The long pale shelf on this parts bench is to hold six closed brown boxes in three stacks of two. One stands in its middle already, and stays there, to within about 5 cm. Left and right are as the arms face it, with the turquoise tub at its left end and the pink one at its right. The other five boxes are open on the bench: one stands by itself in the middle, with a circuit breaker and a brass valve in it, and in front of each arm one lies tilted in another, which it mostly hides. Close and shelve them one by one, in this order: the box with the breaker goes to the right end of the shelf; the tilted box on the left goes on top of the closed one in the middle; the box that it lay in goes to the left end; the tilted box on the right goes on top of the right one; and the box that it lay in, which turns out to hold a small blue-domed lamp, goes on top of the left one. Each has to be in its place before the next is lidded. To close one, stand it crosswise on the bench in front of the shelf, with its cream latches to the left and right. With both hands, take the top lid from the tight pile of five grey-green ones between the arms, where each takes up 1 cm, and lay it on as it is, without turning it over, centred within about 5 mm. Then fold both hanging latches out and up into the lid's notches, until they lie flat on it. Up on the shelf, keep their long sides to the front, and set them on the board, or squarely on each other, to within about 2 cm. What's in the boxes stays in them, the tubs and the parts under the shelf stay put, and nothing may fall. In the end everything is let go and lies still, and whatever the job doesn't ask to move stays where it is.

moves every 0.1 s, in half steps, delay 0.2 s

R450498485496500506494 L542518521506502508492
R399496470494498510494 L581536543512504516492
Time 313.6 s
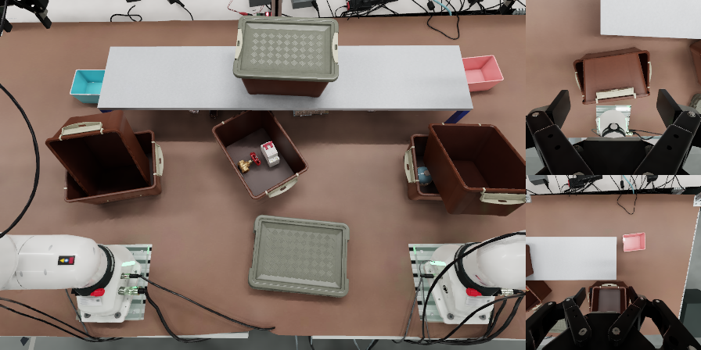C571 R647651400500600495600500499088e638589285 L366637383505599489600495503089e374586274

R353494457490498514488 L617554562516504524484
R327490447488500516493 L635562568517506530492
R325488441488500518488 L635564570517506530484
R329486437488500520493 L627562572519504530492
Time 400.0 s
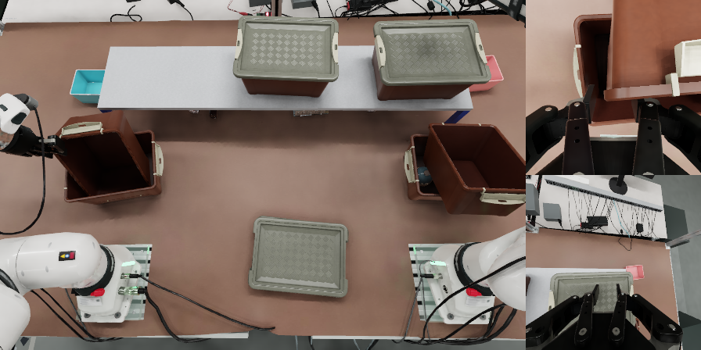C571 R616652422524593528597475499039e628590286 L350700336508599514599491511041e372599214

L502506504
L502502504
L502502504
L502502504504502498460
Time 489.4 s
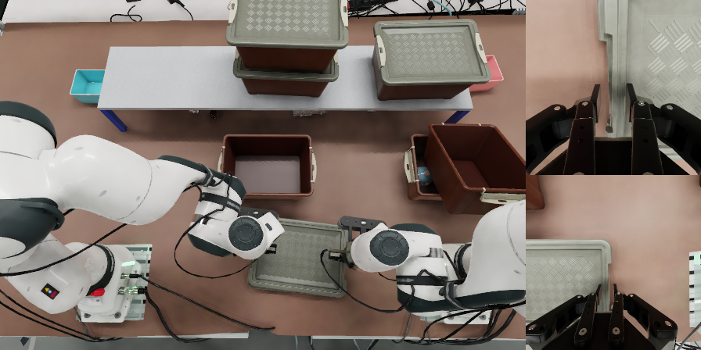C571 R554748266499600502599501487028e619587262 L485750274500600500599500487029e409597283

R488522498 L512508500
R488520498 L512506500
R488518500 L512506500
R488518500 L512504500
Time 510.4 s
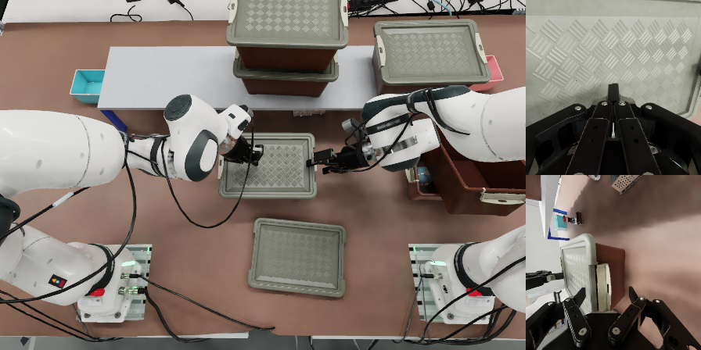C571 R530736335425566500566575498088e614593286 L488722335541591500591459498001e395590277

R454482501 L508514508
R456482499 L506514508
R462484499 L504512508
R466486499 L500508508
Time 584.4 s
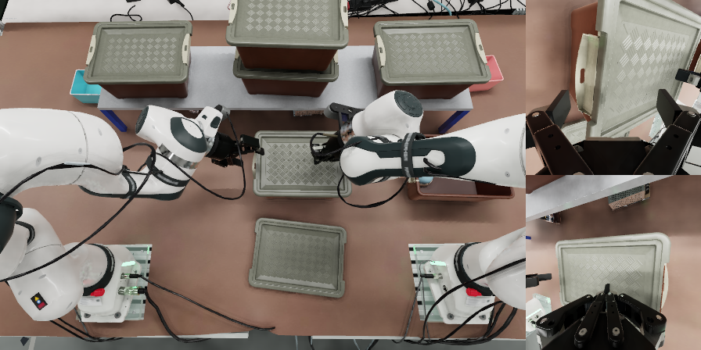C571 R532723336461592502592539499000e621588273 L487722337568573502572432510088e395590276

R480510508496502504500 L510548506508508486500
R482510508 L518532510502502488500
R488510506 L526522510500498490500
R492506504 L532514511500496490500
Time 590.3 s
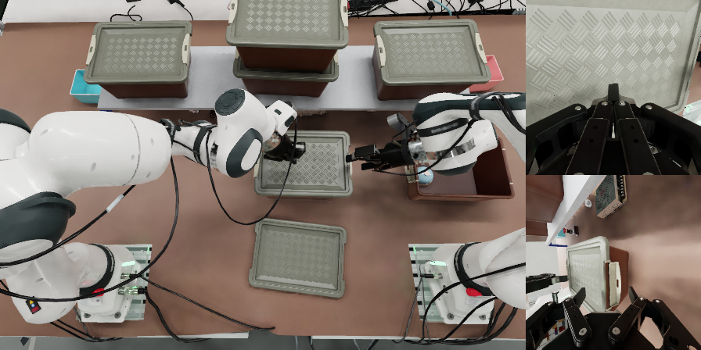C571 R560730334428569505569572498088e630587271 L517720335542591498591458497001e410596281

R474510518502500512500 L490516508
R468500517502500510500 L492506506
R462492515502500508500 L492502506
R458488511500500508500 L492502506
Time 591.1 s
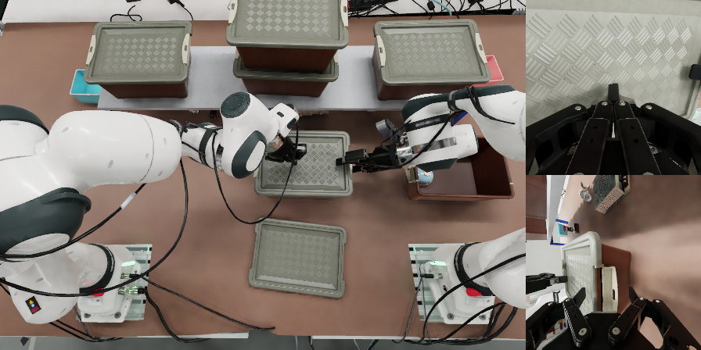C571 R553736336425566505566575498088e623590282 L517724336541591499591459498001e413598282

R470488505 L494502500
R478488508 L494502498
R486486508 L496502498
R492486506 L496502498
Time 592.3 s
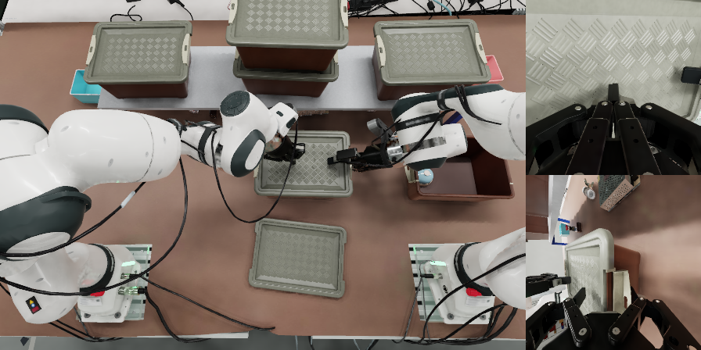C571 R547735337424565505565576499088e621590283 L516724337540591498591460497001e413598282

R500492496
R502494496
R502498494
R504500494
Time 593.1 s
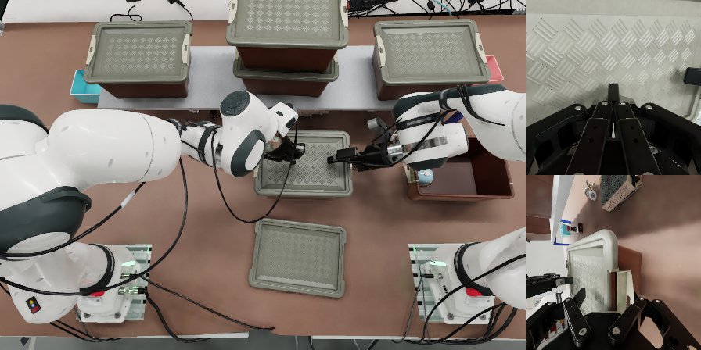C571 R547734337424564505564576498088e622590282 L516724337540591498591460497001e413598282

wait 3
R500492502 L504504500
R502486504 L508510502
R504480504 L508514502
R510478502 L508518502
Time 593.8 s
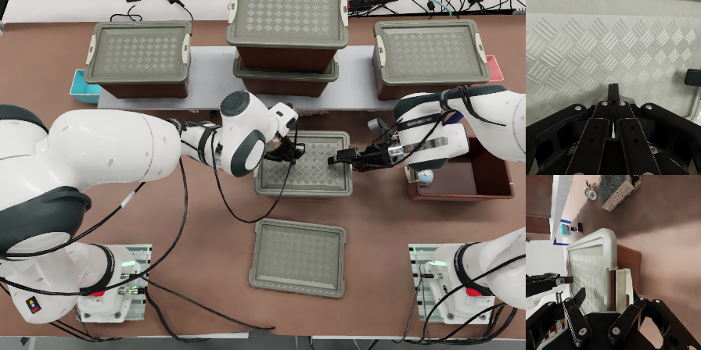C571 R547734336424564505564577498088e622590282 L516724337540591498591460497001e413598282

R514476500 L510518502
R518476498 L510518504
R520472498 L512514504
R520468500 L512514504
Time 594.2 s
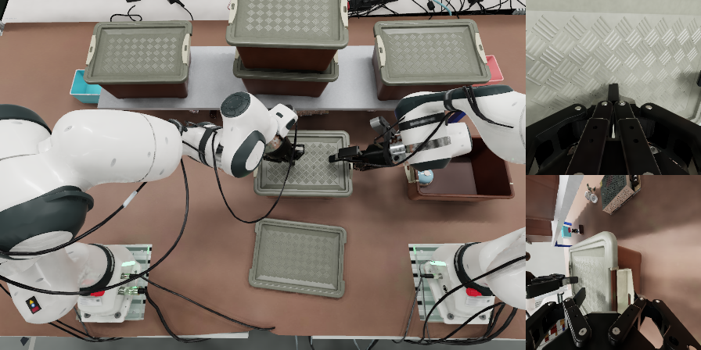C571 R548732337424565506565576497088e623589280 L516726337540592498592460498000e413599283

R520466502 L512514504
R520464504 L512512504
R516462504 L512512504
R514458506 L512514504
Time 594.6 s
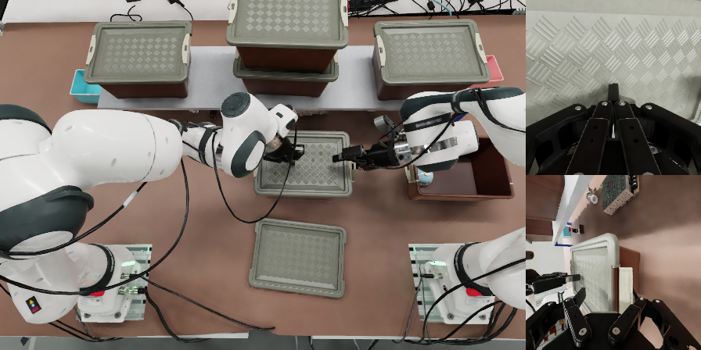C571 R550729336425565506565576497088e626588276 L516726337540592498592460498000e414599283

R508456506 L512514504
R502456506 L512512504
R496456506 L510512504
R492458506 L510512504
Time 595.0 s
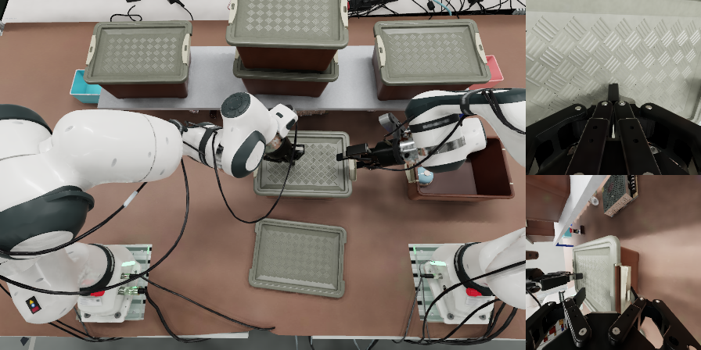C571 R552725336425566506566575497088e629587271 L516726337540592498592460497000e414599283

R492462504 L508506502
R492468500 L508498502
R502468498500496496491 L506484502
R512466498500496492491 L506468502
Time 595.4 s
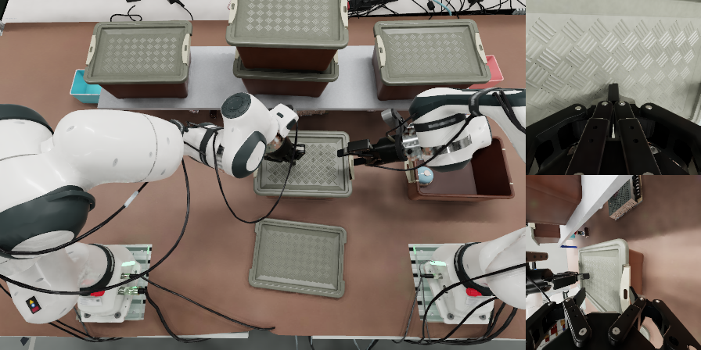C571 R551720337424565507564576497088e632586267 L517726337540592499592460497000e414599283

R526470496500496482479 L472452501500500512500
R534472497500496476487 L438438501500500522500
R548488495499496458468 L398434500499500538500
R556502495497496444479 L370432498501498548500
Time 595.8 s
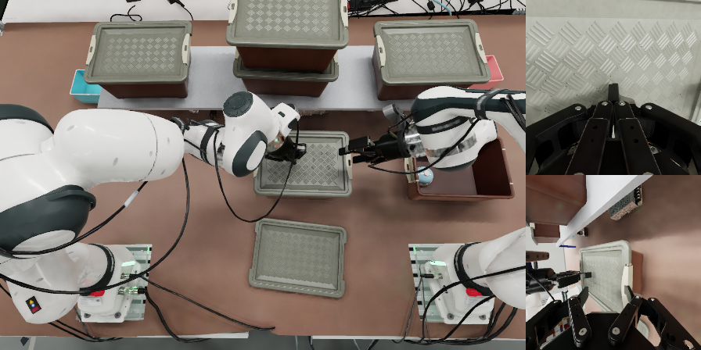C571 R553717337427568506568573497073e634586263 L516725338538593499593462497000e413599283

R562514497497496434461 L350442493501498556500
R566520499497496432476 L342452489501496558500
R568528501495498432461 L354468487501496550500
R570534505495498432476 L368480490501496542500
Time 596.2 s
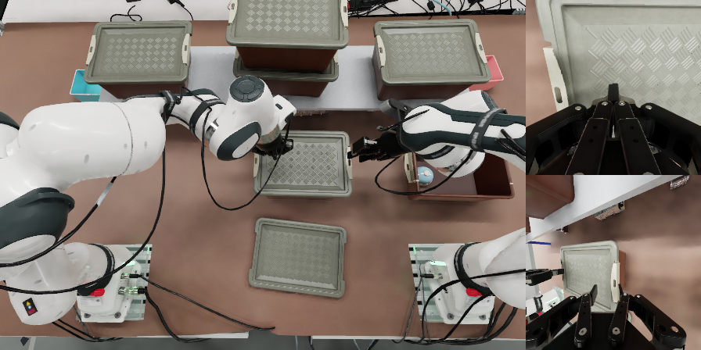C571 R560717336450586503586550497039e636586255 L499720339513599499599487496000e408595280

R558542505493498436477 L394496490502498526500
R542546507493498442492 L410506490502498514500
R524552510493498446493 L430518489502498506500
R512560512491498448500 L446524489
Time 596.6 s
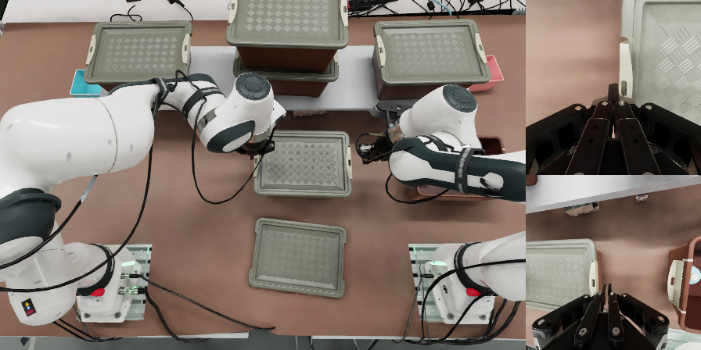C571 R570721335483598504598517497006e631586252 L483721340493600499600507496000e405593279

R496558514489498466500 L464530491
R482554516488498482500 L474536494
R484538518488498494500 L486532498
R490526518490498496500 L496528500
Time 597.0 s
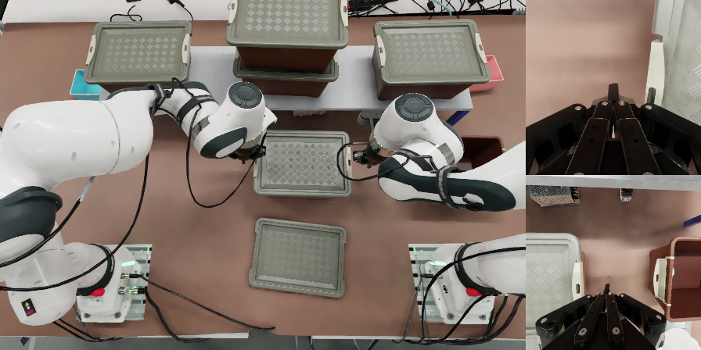C571 R573727334507600504600494496000e626586258 L477727338491600499600509497000e405594279

R494514520494498498500 L498514500
R496508518496496498500
R496508516 L498488498
R496508516496496498500 L500482498
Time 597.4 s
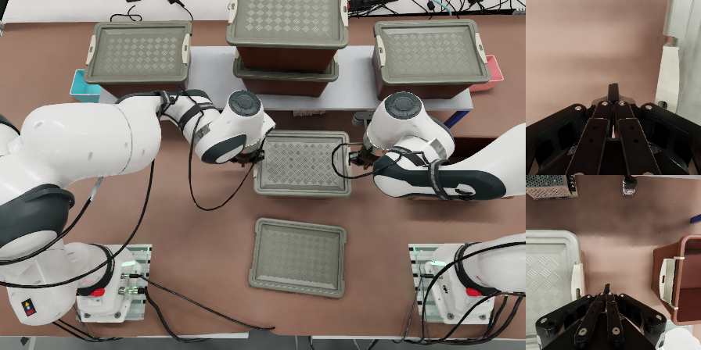C571 R572730334508600501600492496000e624587264 L476733338490600499599510497000e408595280

R496508512 L500482498
R496508508 L498482498
R498506502 L498482498
L494486498
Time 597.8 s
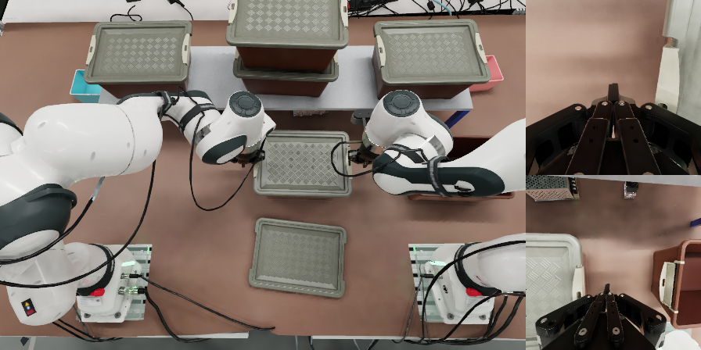C571 R571731336508600501600492497000e624587266 L477734339490600499599510496000e408595280

L492490498
R502496498 L490496496
R504496498 L488502494
R504496500 L490504494
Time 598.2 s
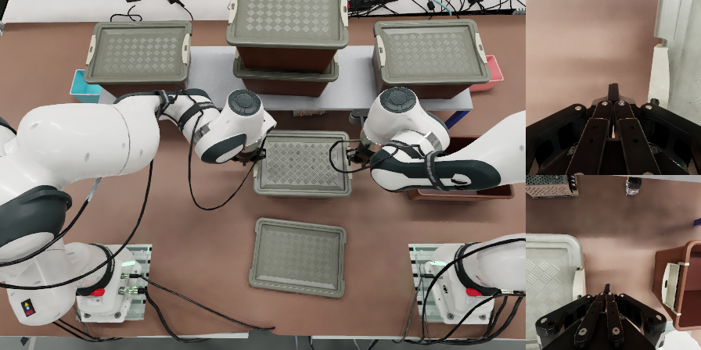C571 R571732336508600499600492497000e624587269 L477731339492600500600508497000e407595280

R504496500 L494502496
R504496500
R504496500
R504496500
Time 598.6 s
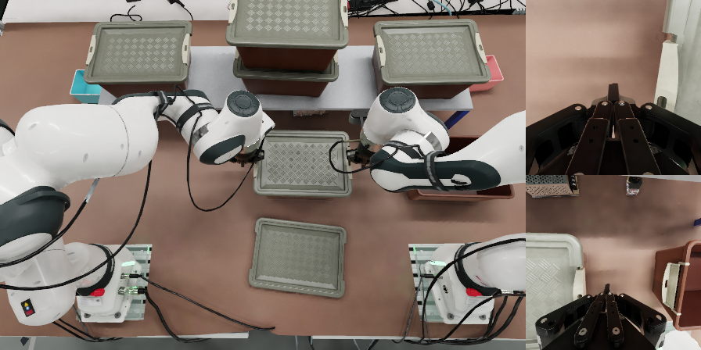C571 R570732336508600499600492498000e623587269 L476732338491600500600509497000e407594279

R504496500
R504496500
R498496500 L510500502
R490498498 L520500502
R480498498 L528500503
R474500498 L534500503
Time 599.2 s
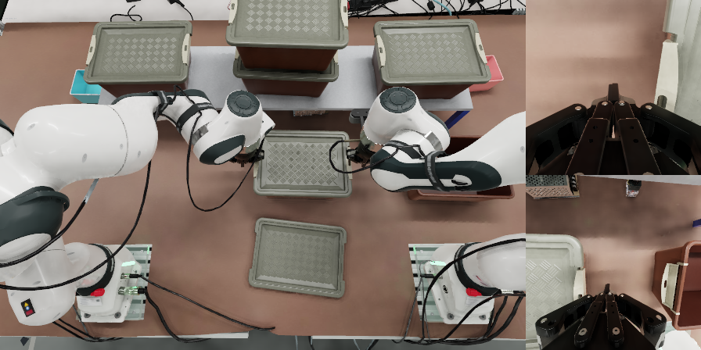C571 R571731336508600499600492498000e624587269 L476732338491600500600509497000e407594279

R468500499 L536502505
R466500499 L538504505
R466500499 L536508507
R464502497 L538510507
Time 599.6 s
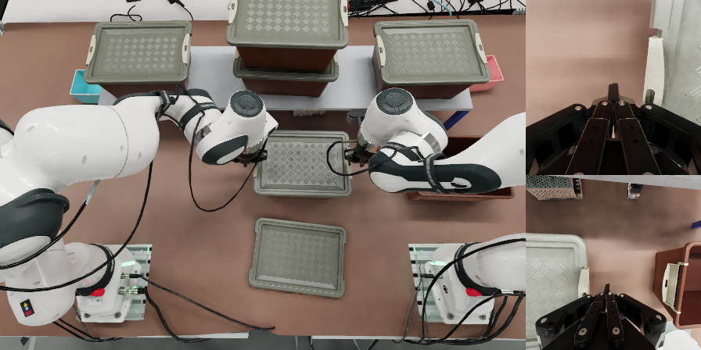C571 R569730336509600501600491498000e623587268 L479730337491600500600509497000e407594279

R464502497 L536510507
R464504497 L536508507
R466504495 L534508507
R468504495 L532506505
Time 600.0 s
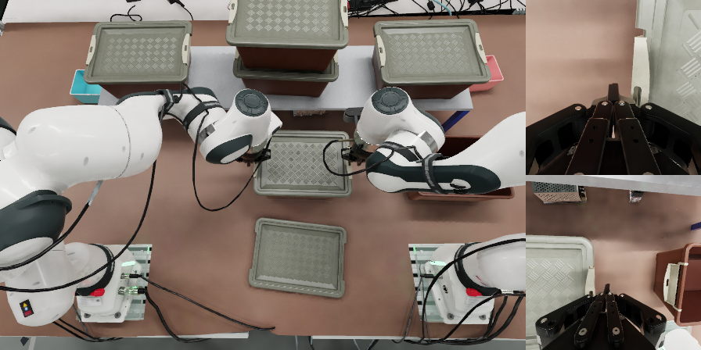C571 R566729337509600502600491498000e623587268 L481729337491600501600509497000e408595279

R470504495494502502500 L530506505
R474504496494502502500 L530506505
R476504494494502502500 L528504505
R478502494 L526504504
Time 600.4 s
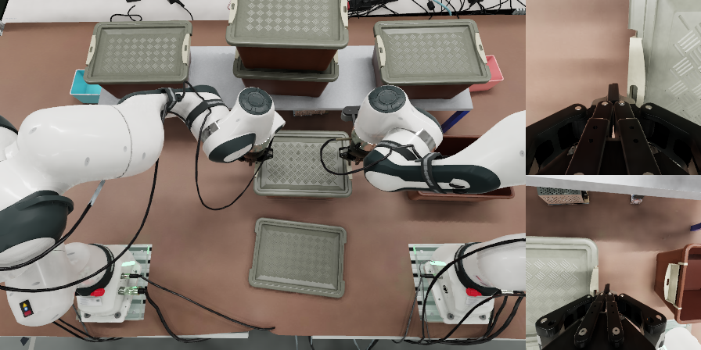C571 R564727337510600502600490498000e623587268 L483727337491600500600509497000e408595279

R478504494 L524506504
R478506494 L522508504
R480508492 L522510502
R480508492 L522510502
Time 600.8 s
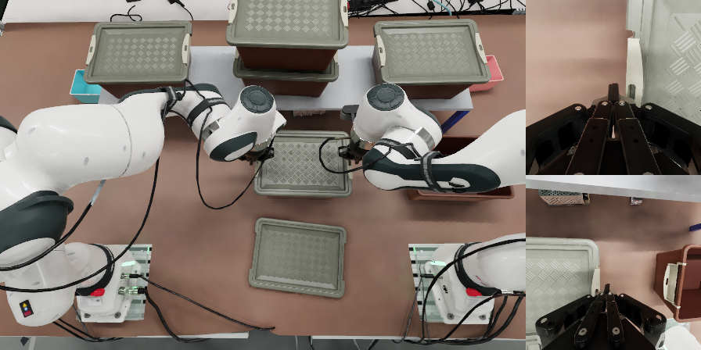C571 R564726337510599502599490498000e623587268 L483727338491600500600509497000e408595279

R480510492 L520510502
R480510492 L518512504
R482510494 L512512504
R482510494 L510510502
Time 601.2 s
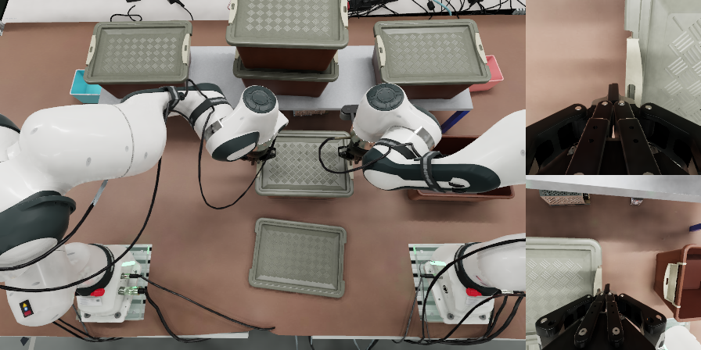C571 R564726337510599501599490498000e623587268 L485727338490600500599510497000e409595279

R482508496 L510510502
R482508496 L510508500
R482508496 L510506500
R482508496 L510506500
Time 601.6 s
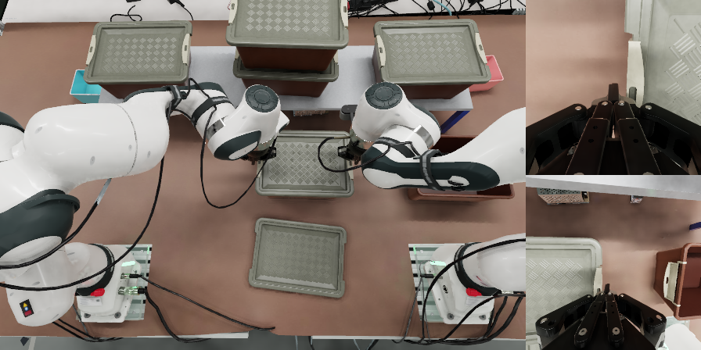C571 R564726337511599500599489497000e623587269 L485727338489599500599511497000e410596279

R482508496 L510506500
R482508496 L508506500
R482508496 L508506500
R482508496 L508506500
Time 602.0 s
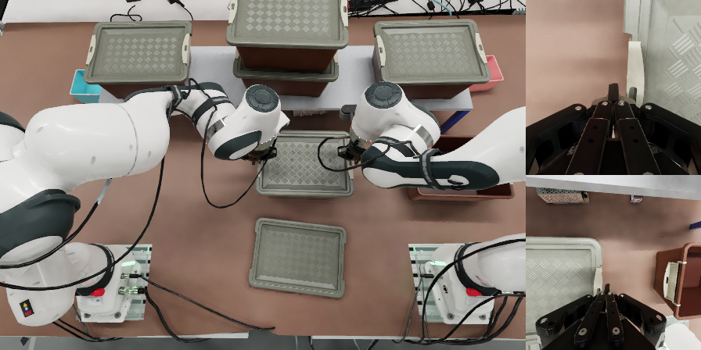C571 R564726337511599500599489497000e623587269 L485727338489599500599511497000e410596280

R482508496 L508506500
R482508496 L508506500
R482508496 L508506500
R482508496 L508506500
R482508496 L508506500
R504508492 L494506502
R524506490500502504500 L478504504500502496500
R536494491 L466492503
R546480491 L456476503
R550462497502498508500 L450458499500502494500
R554444499506498510500 L448442495500504490500
R548446501508498522500 L450444493516546500500
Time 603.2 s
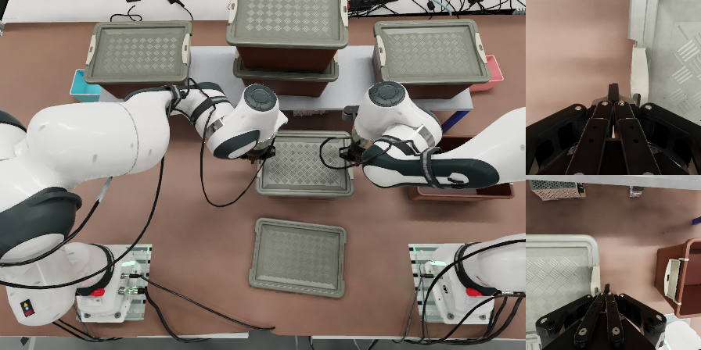C571 R565727336508600496600492496000e624587267 L484728340490599500599510498000e409595280

R540454501509498534500 L454452491532586515500
R534466503511498544500 L460464487544616525500
R532474505513498548500 L472474479547630529500
R530478507513498550514 L474480478547634535500
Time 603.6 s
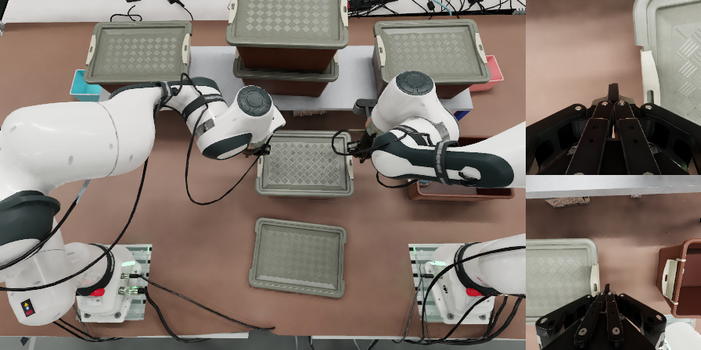C571 R567722336495600495600505495000e627586261 L480722343487598513596516476000e405593277

R528478507513500550500 L468482479547634539500
R524478506511500550500 L462482483545632547500
R522476506511500550492 L458482483545630553500
R520476506511500552492 L458482483545626559500
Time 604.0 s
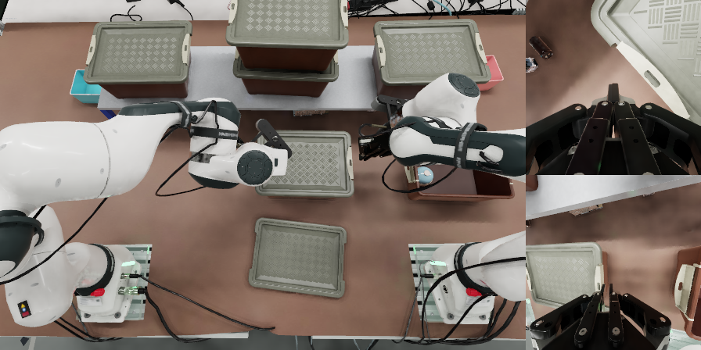C571 R567720338465594497594534495014e633586258 L481721343492585553548549428000e401591273

R518474506513502552492 L460482479547622561500
R516474502511502552500 L467482469549610555500
R512474500509500552500 L471480459549602547500
R508480500509500546510 L479476446549588535514
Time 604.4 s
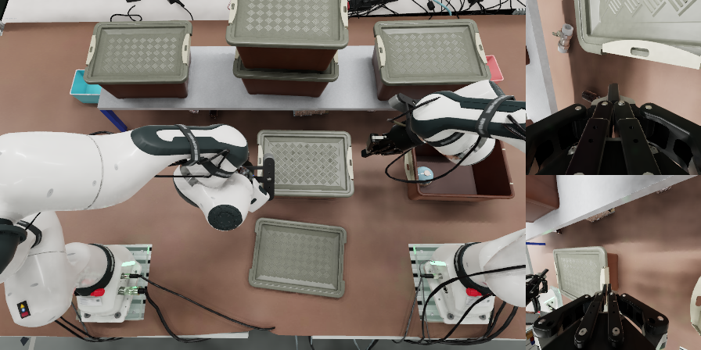C571 R568718340444583499583556495006e637585259 L480721343507570571491572431000e399590271

R504488500509500540510 L485472436550576523500
R498506500508502526529 L491470426550568513506
R494520498506502514521 L493470422548564507494
R490528498506500506539 L493474428542554503504
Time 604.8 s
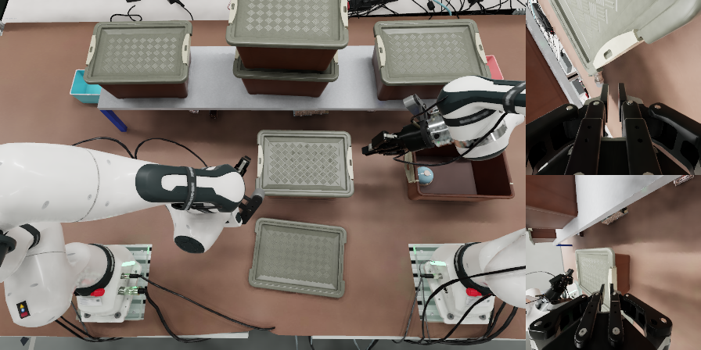C571 R567716340426567501567574496015e639585262 L481721337532554578451580464013e397589269

R486528500506500502527 L489480440536544503510
R484528504506500502540 L487488460524528500529
R484528508506502500529 L486496476514516500519
R492520508506502500520 L488506488508508500538
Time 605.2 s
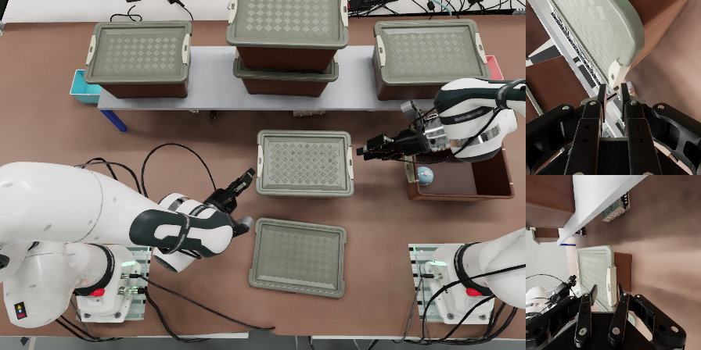C571 R565720339424565500564576496051e637586267 L484720327552540576444582495018e397589267

R500512508508502500512 L492514496506504500526
R506504508508502500500 L494520496504504500540
R508498508508502500500 L498524496502504500529
R508496508508502500500 L498518496502502502519
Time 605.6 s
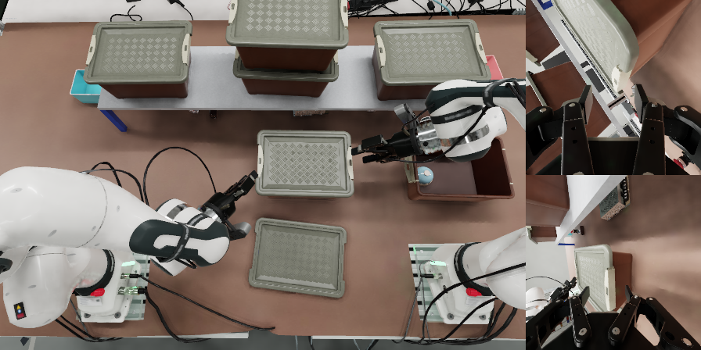C571 R562723339423564500564576496075e634586271 L485720325555537575444583501052e399589267

R508494506508502500500 L494510498502502502507
R510496506506502500500 L492502498
R510496502 L488496500
R508496500 L486494498
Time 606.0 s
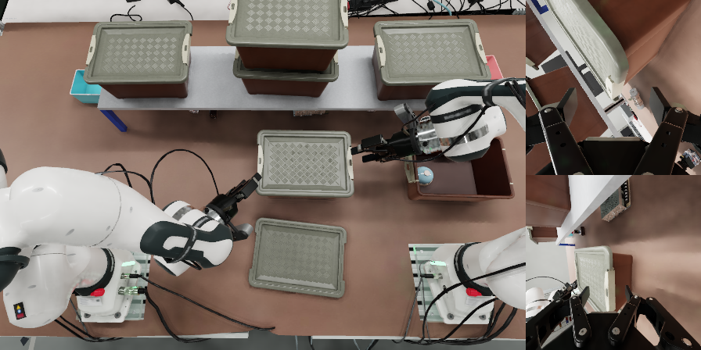C571 R562723340423564501564577497075e633586272 L486724325555537575443582501076e402591268

R506496498 L486494498
R506496496 L484494498
R504496496 L484494500
R504496494 L486494500
